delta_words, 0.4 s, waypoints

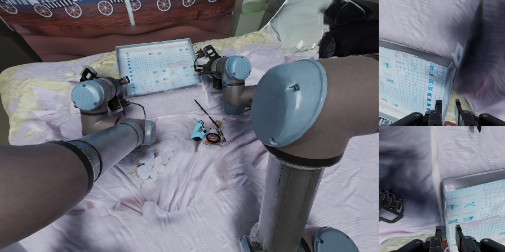R 61 692 601, -32 72 62, -95 -26 -18, 22. L -296 659 494, -7 72 69, -93 20 -31, 21. Camera 785, 0 91 41, 100 0 0

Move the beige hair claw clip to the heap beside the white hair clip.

R right 12 up 33 near 8 tipnear 4 ccw 1 tipright 1 open 52 L left 1 up 33 near 15 tipnear 4 cw 1 tipright 1 open 47
